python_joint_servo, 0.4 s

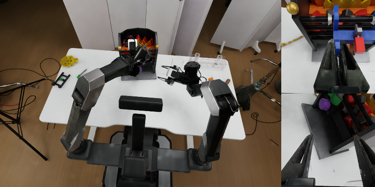R joints 17 114 -50 -42 43 -48, 401 -94 181, 46 84 -28, 80 -26 54, 58. L joints -44 122 -111 32 43 -33, 433 70 261, 86 12 -50, 14 -99 0, 7. Camera -163 -15 902, 50 3 -87, 8 -100 1
right.servo_j([0.299, 1.996, -0.876, -0.732, 0.745, -0.841])
right.gripper.move(0.058)
left.servo_j([-0.761, 2.137, -1.934, 0.564, 0.748, -0.574])
left.gripper.move(0.007)

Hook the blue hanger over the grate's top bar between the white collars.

left.servo_j([-0.735, 2.182, -2.001, 0.584, 0.733, -0.555])
left.gripper.move(0.000)
